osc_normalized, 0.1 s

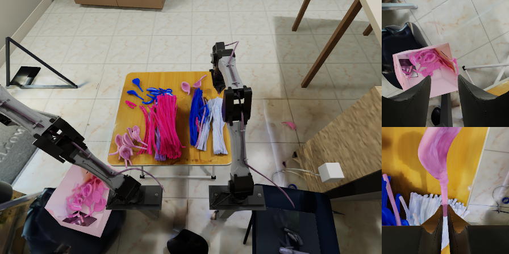R 514 -160 67, 25 0 -97, 12 -99 3, 5. L 220 609 273, 26 44 -86, 87 -50 0, 35. Camera -187 -39 914, 50 2 -87, 0 -100 -2

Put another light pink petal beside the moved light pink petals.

[0.011, -0.001, -0.031, 0.001, -0.004, -0.005, 0.96, 0.000, 0.000, 0.000, 0.000, 0.000, 0.000, 0.17]
